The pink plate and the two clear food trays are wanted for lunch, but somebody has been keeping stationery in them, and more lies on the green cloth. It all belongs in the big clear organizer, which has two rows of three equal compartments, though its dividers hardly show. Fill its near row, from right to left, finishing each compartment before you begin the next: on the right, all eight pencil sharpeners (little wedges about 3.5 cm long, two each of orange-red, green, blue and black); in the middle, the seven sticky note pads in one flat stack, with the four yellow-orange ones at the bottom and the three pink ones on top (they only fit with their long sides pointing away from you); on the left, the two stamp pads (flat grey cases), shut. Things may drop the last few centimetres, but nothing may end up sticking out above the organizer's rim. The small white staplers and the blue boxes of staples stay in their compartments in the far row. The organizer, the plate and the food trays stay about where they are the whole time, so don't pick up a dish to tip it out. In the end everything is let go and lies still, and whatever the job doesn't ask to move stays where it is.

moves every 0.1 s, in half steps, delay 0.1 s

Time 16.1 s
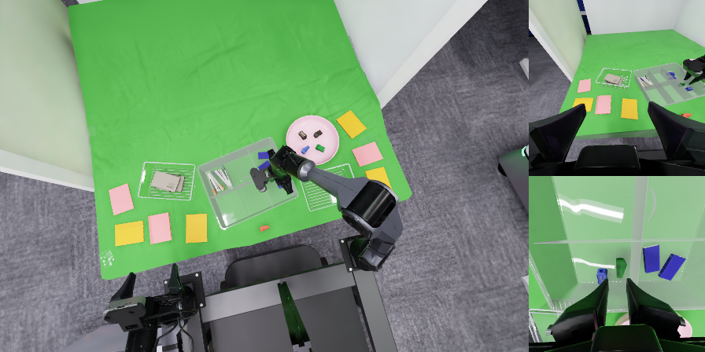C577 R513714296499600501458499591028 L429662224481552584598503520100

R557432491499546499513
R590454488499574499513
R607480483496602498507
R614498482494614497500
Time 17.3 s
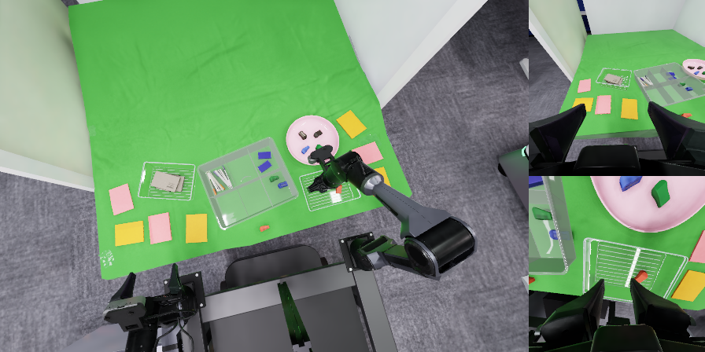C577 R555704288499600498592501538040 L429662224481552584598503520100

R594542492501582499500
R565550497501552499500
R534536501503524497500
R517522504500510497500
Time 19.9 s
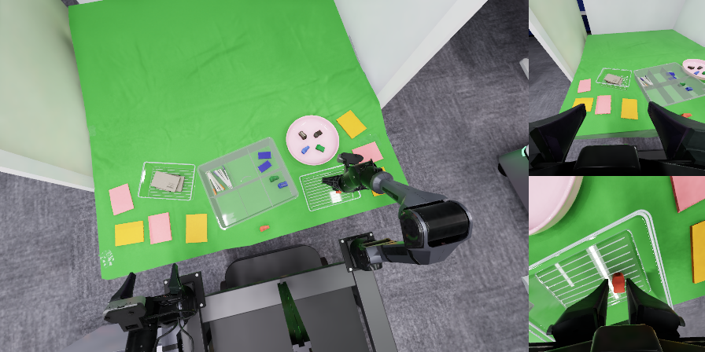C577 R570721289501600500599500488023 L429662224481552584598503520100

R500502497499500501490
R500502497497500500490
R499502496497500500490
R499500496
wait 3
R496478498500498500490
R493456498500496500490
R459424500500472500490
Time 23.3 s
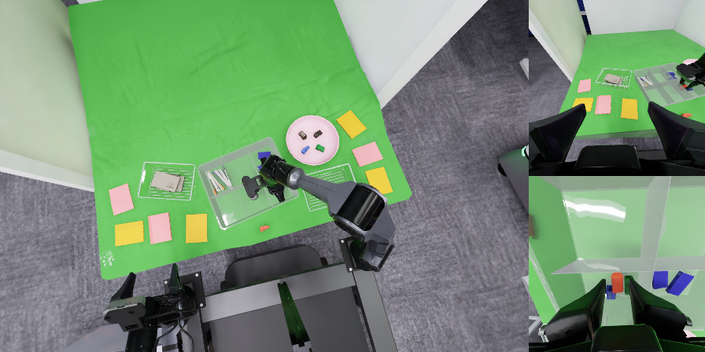C577 R507717290501600499459501591036 L429662224481552584598503520100

R496496501
R499496501
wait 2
R500480497
R500462494
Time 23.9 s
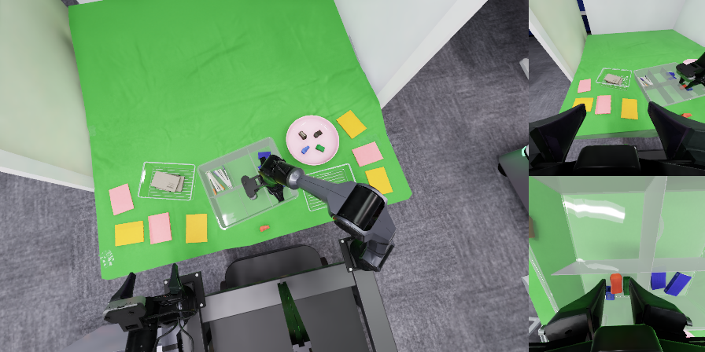C577 R506717290500600500459500591036 L429662224481552584598503520100

R498440469
R498426442
R494440399497506497500
R495458368496510496500
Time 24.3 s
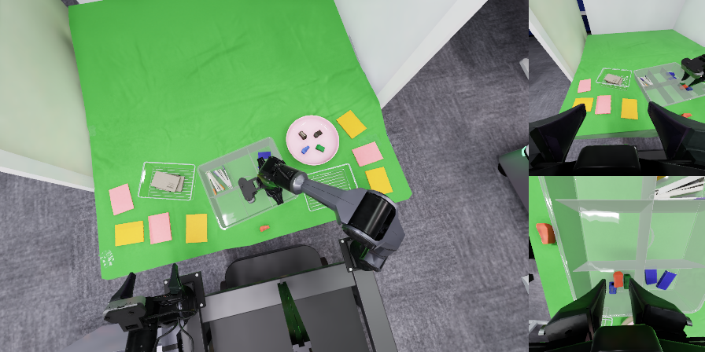C577 R503707285497600502458497591036 L429662224481552584598503520100

R498486347496514493500
R499504340495514491500
R503526364498512491500
R503542388499510493500
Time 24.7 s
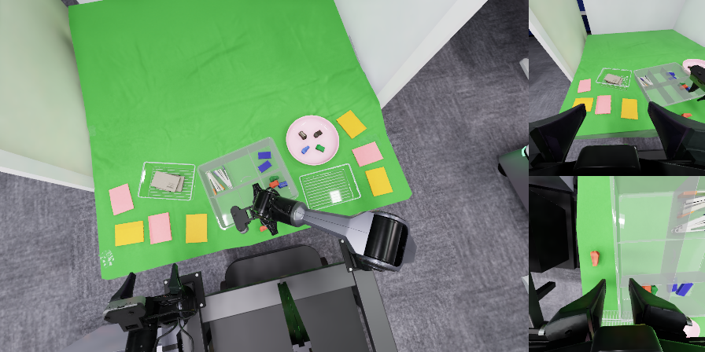C577 R500703261497600500462499592036 L429662224481552584598503520100

R506556432500508494500
R505564470502506496500
R509552495
R511534503
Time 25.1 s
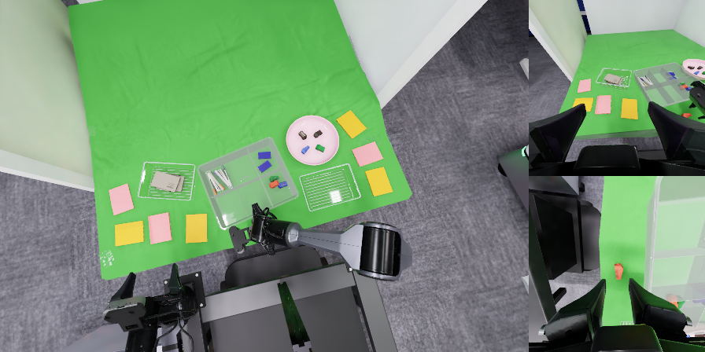C577 R499709249498600499465500594036 L429662224481552584598503520100

R513518505
R513514505
R515514505
R511512503
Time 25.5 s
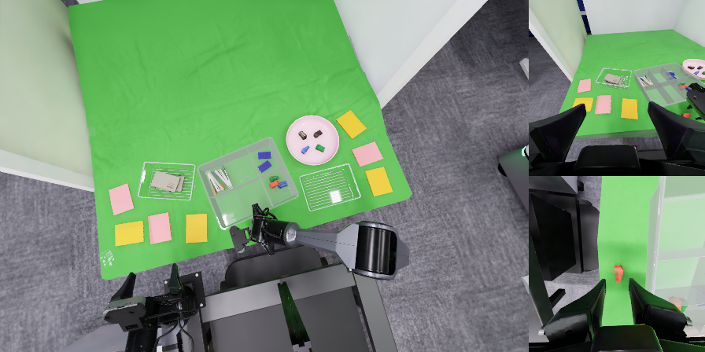C577 R499711249499600500466500594036 L429662224481552584598503520100

R507506502
R503502500
hold
hold
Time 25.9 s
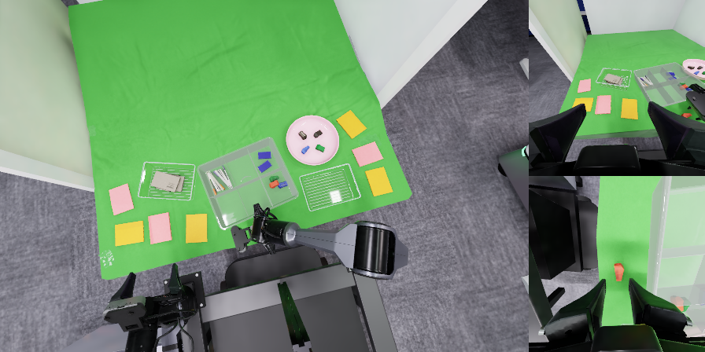C577 R500712249500600500466500594036 L429662224481552584598503520100

hold
R501512501500498500500
R503524503500496500500
R501538504500494500500
R501544504500492503500
R498540504500492503500
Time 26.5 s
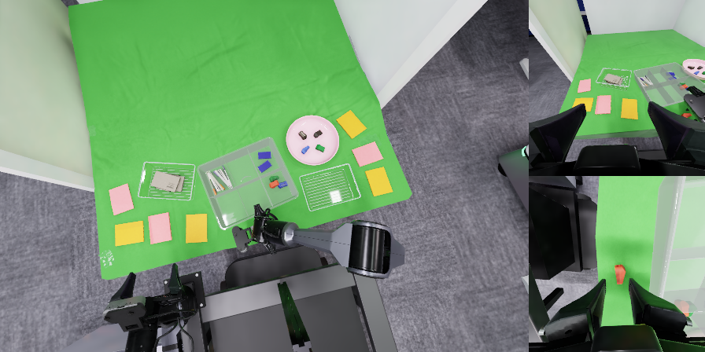C577 R501716249501600500464500593036 L429662224481552584598503520100

R497534506
R494520505
R494510505
R496504504
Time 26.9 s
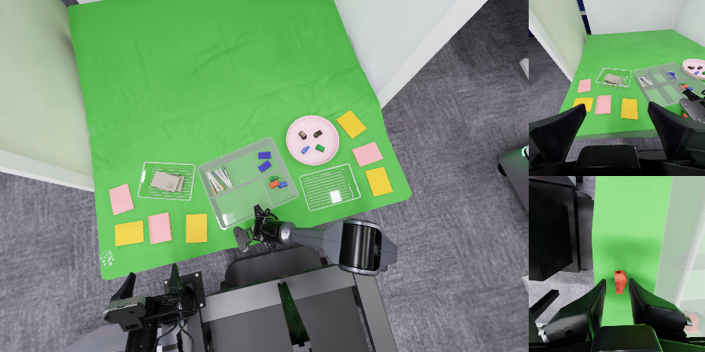C577 R501722249500600500462500593036 L429662224481552584598503520100

R496500504
R496500504
R496498504
R496498504500500500472
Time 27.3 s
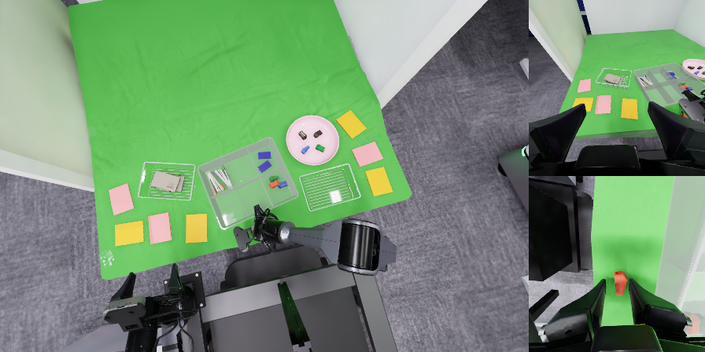C577 R501722249500600500462500593036 L429662224481552584598503520100

R496498504500500500472
R497498503501500501484
R497498503501500501491
R497498500500500500491
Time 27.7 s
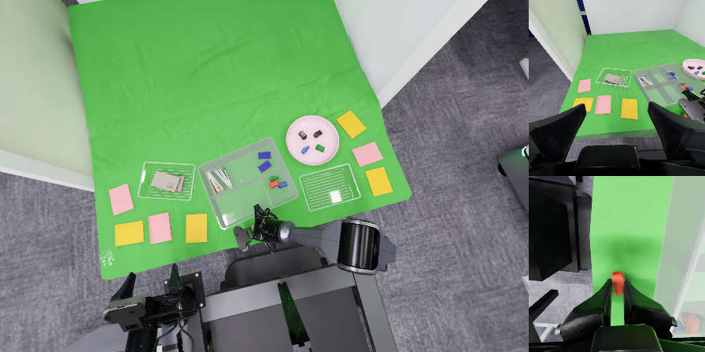C577 R501722250500600500462500593017 L429662224481552584598503520100

R497498500500500500491
hold
hold
hold
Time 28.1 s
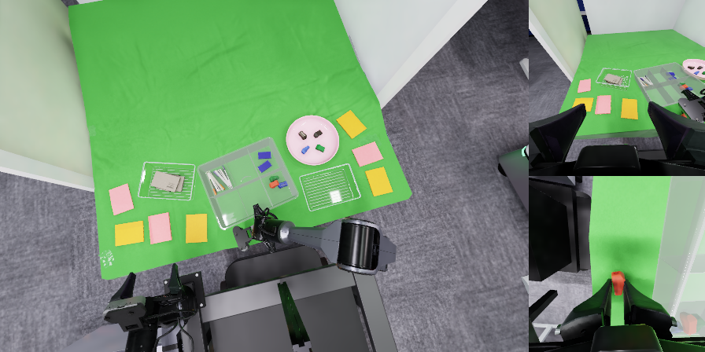C577 R500722250500600500462500592017 L429662224481552584598503520100

hold
R501480499
R501460499
R509424510
R515394522
R533400557
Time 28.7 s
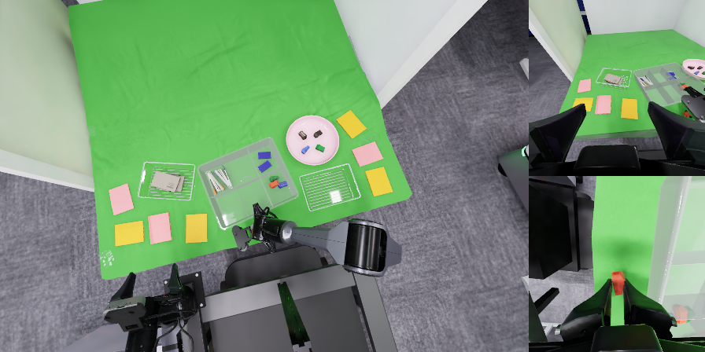C577 R501715251500600501462499592017 L429662224481552584598503520100

R552420586500498500490
R569458616499496499490
R578480632499494499490
R576512623499494499490
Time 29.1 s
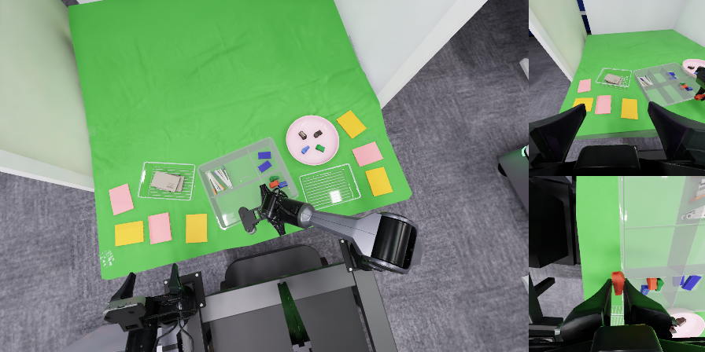C577 R508704267499600502461498592017 L429662224481552584598503520100

R569536608499494499490
R544556565
R523572533
R508562509
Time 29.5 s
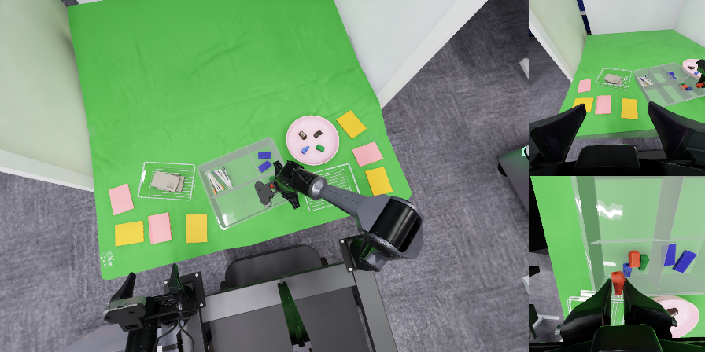C577 R518709285501600502459499591017 L429662224481552584598503520100

R503550497
R502528496
R503516494
R503508494497502500518
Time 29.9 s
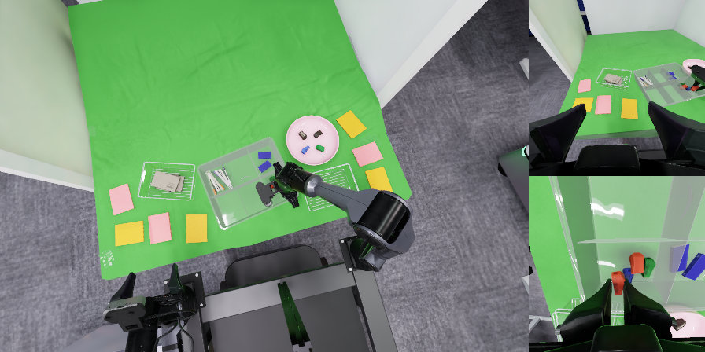C577 R518715285500600501458499591017 L429662224481552584598503520100

R505506493497502500518
R505506493497502500513
R505506493
R503506494
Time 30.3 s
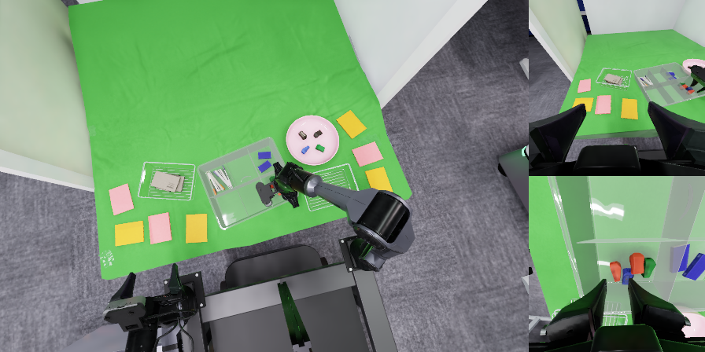C577 R518716285500600501458499591034 L429662224481552584598503520100

R502504496
hold
hold
hold
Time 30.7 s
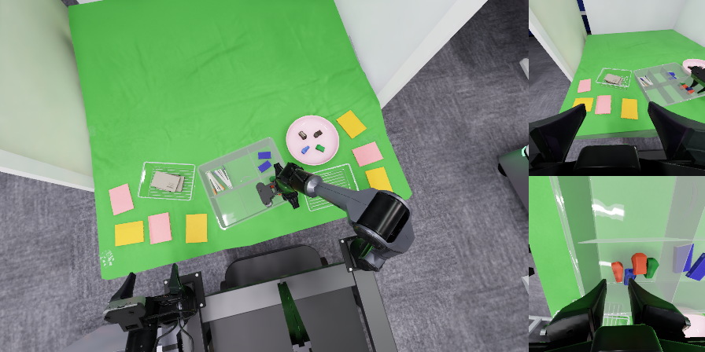C577 R518716285500600500458500591034 L429662224481552584598503520100

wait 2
R501482501
R504464502
R518434519500506500500
R530406535500512500500
R554408567501532501506
R576422588501548501506
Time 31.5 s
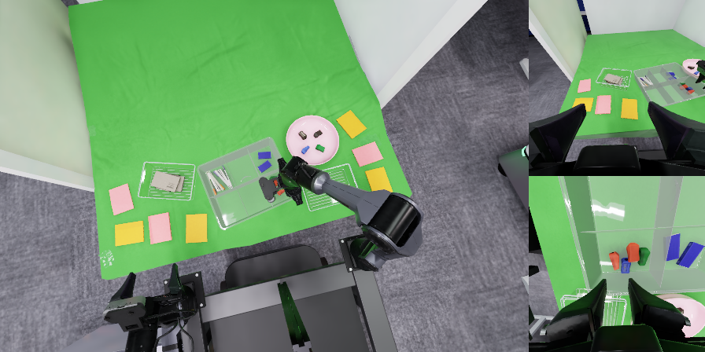C577 R522708288500600500463500593035 L429662224481552584598503520100

R593450607500568500500
R600468614500580500500
R600486617500586500500
R602500616499586501500
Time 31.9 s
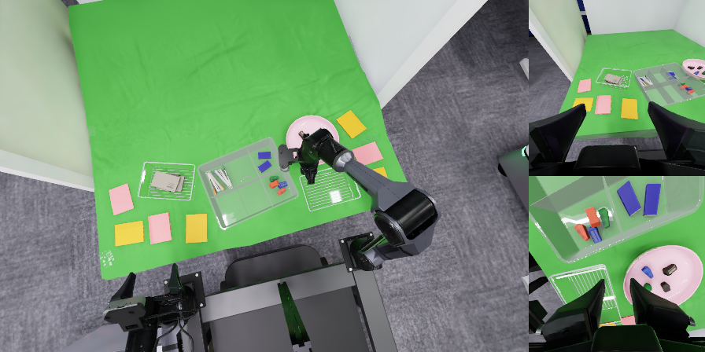C577 R536701306500600501499499600039 L429662224481552584598503520100

R592522606499572501500
R584538597500558500500
R554550567500536500500
R529554544501520501500
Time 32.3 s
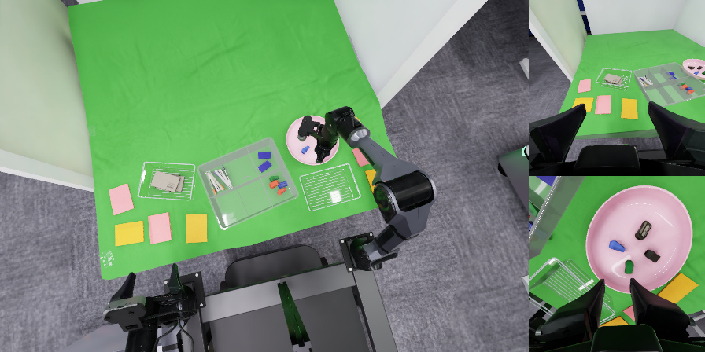C577 R552706323501600499537501593039 L429662224481552584598503520100

R510532526504508502500
R499510517504504502500
R497498511
R498496507
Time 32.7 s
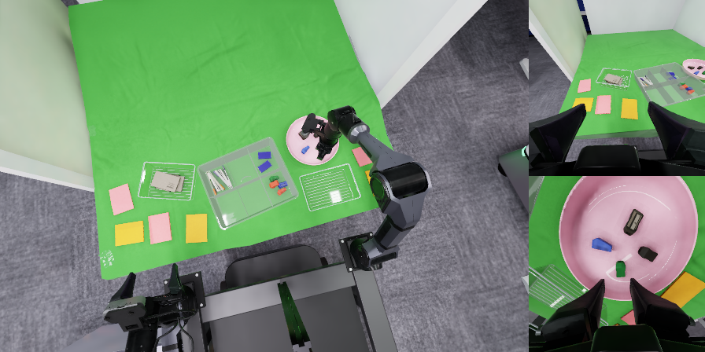C577 R554712326500600499542501591039 L429662224481552584598503520100

R498494507
R497494508
R497494508
R498494507
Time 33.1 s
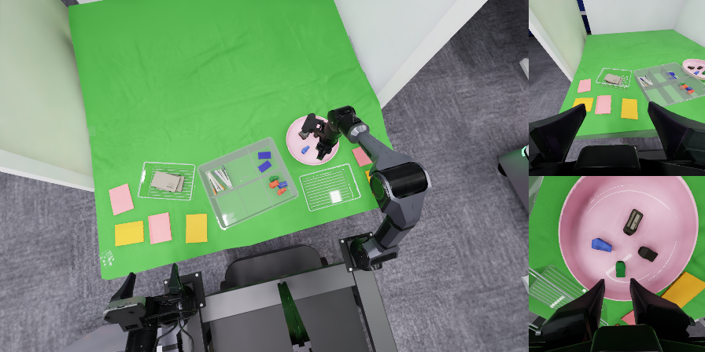C577 R554712326500600499542501591039 L429662224481552584598503520100

R498496504
hold
hold
hold
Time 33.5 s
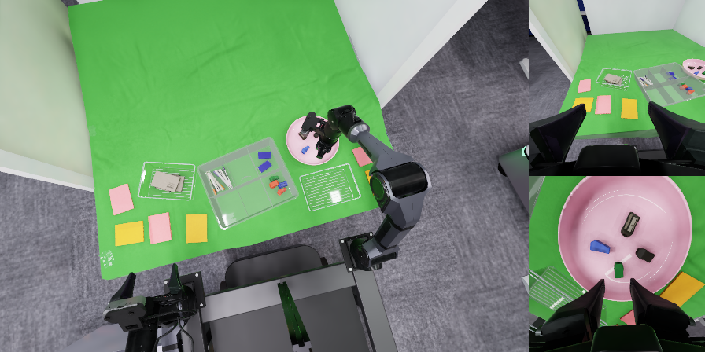C577 R554712327500600500543500590039 L429662224481552584598503520100

hold
R500512500
R499522501
R497536503
R497546503500502500500
R499544501
R499540499
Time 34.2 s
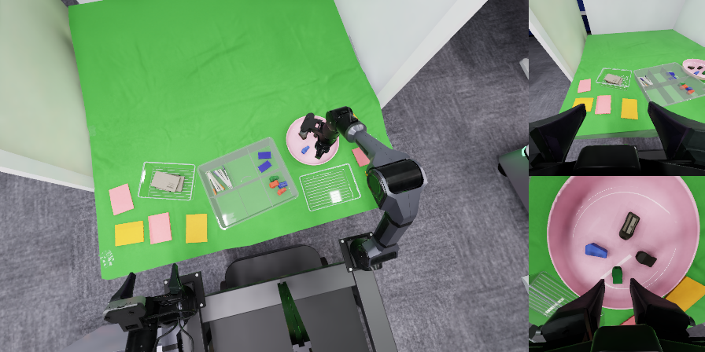C577 R554717328500600501543500590039 L429662224481552584598503520100

R500528497
R500520497
R500512494
R500508494
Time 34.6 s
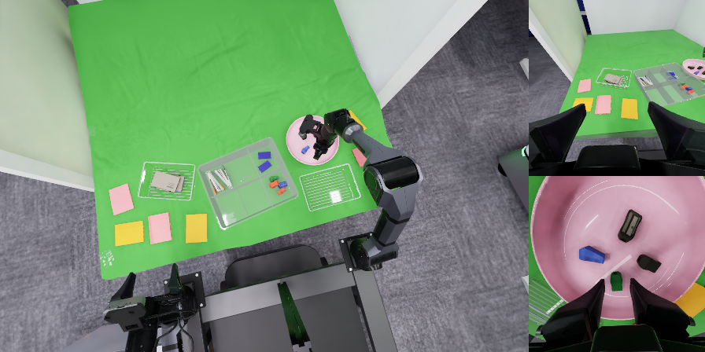C577 R553720329500600500544500590039 L429662224481552584598503520100

R503506494499500499468
R503506494499500499468
R500506494499500499482
R502506496499498499490
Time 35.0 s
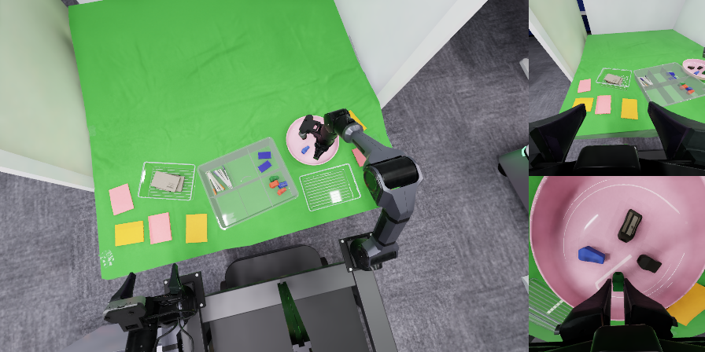C577 R553720329500600500544500590018 L429662224481552584598503520100

R502506496499498499490
R502506496499498499490
R500504494
R500504494
R502504496
R502504496
R502504496
R502504496
R503504497
R502504496
R499482493
R498460491
R477428464499490499490
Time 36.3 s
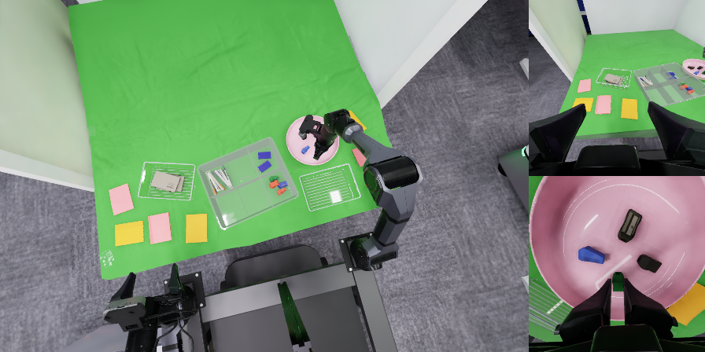C577 R553720329500600500544500590018 L429662224481552584598503520100

R454398442500480500490
R420402408500460500490
R400422386500444500490
R389452371500428500490
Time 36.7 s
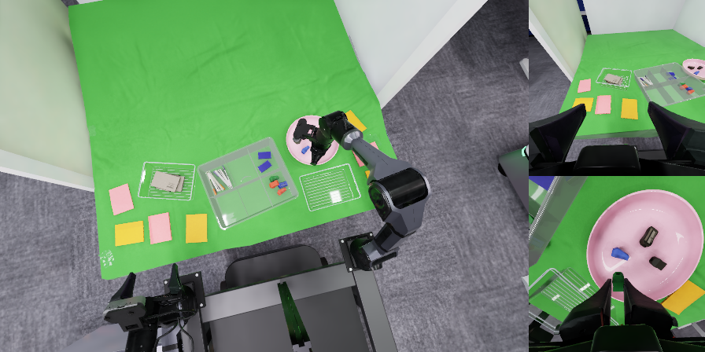C577 R545708318500600500532500595018 L429662224481552584598503520100

R386470365500420500490
R385480367501420499490
R382484369503420500490
R391500382503434503490
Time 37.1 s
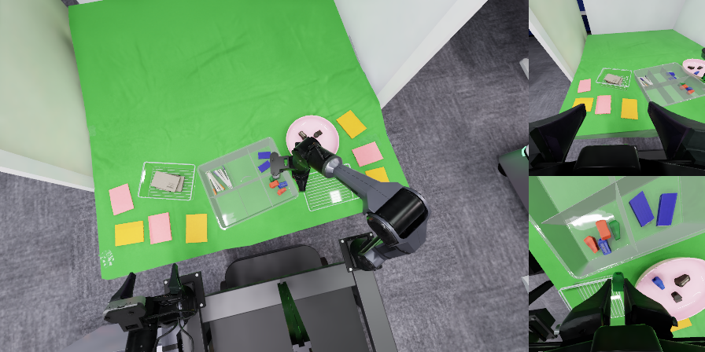C577 R526705295501600498489502599018 L429662224481552584598503520100

R402516397503446503490
R430538434504466504490
R458558463503482503490
R479554489503494503490
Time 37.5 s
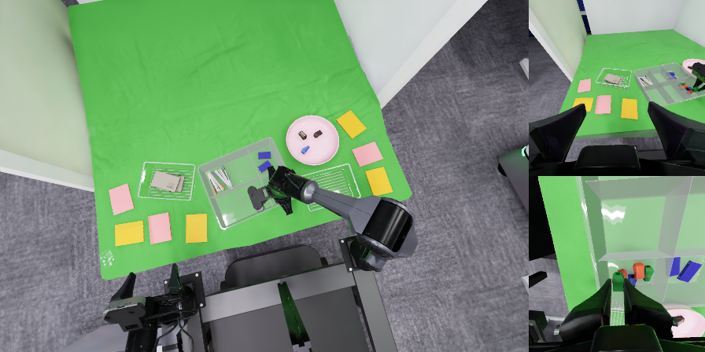C577 R512710278501600499461501592018 L429662224481552584598503520100

R489540500
R491516505
R493504507
R497502506501498499514
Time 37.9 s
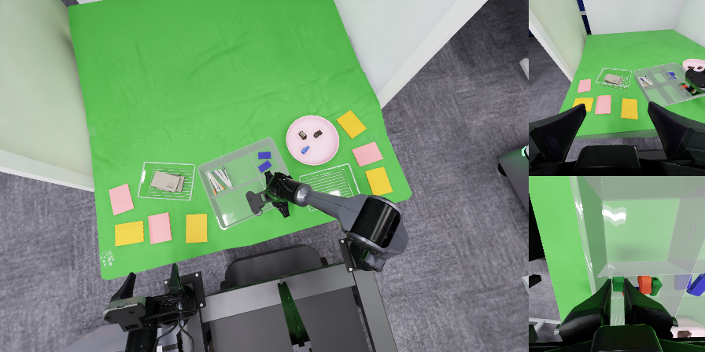C577 R510716277499600499459500591018 L429662224481552584598503520100

R500502506501498499513
R498498504501500499509
R497494506
R498494504
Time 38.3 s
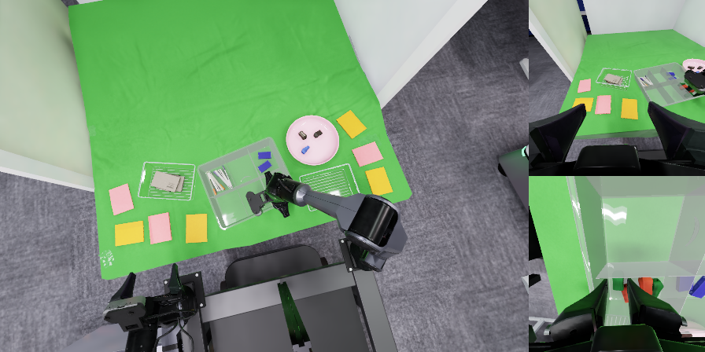C577 R510717277500600499459501591029 L429662224481552584598503520100

R497494503
R497496503
R497496503
R496496504
R496496501
R496496501
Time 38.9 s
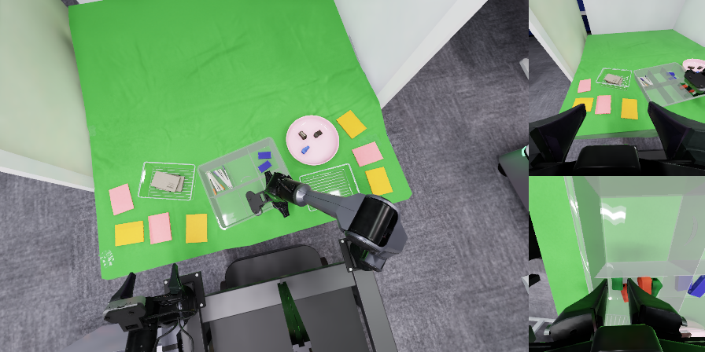C577 R510717278500600500459500591029 L429662224481552584598503520100

hold
hold
hold
hold
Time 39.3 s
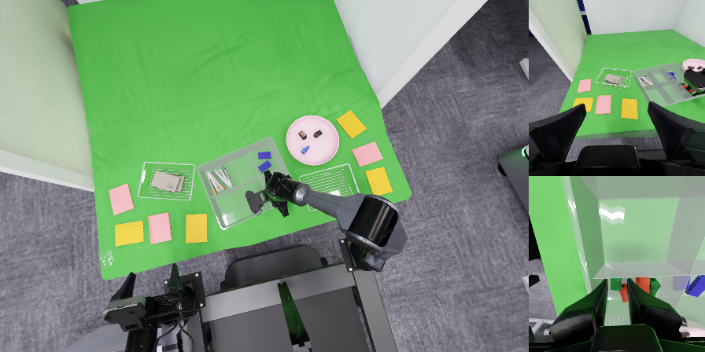C577 R510717278500600500459500591029 L429662224481552584598503520100

R506480503
R507460507
R528438539500492500500
R550424571500488500500
R575438608500478500511
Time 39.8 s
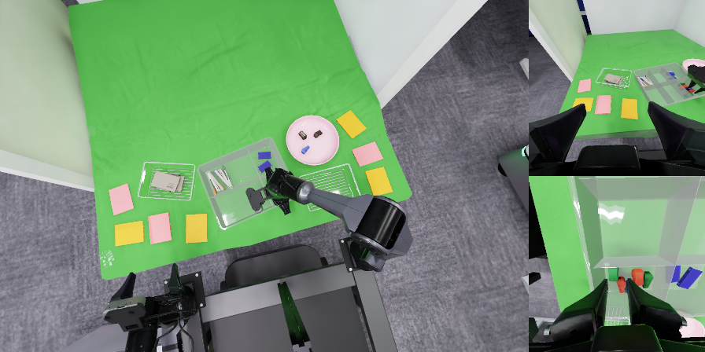C577 R512710282500600501458499591029 L429662224481552584598503520100

R587456627499470499511
R594480634499464499506
R594494637499462499500
R590518630496466498500
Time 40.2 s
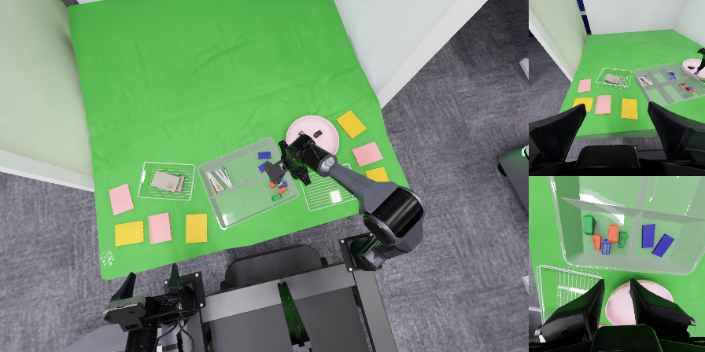C577 R525702304500600503445498583040 L429662224481552584598503520100

R586534625496468498500
R563550589494478500500
R540560555496486501500
R516544523496494501500
